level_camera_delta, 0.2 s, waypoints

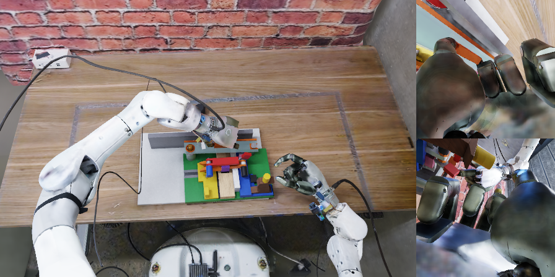R 205 930 402, -87 -49 -5, 6 0 -100, 29, tips 41 -141 240, 43 -179 240, 32 -140 150, 53 -143 142, 67 -149 120. L 42 1013 542, -8 96 27, 100 7 7, 47, tips -10 139 240, -10 199 239, 4 149 142, 22 154 132, 41 162 118. Camera 1123, 0 88 48, 100 0 0

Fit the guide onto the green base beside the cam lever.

R500500500500500500502t500499500i500501500 L499503499499500498453i500500500r500500500l500500500
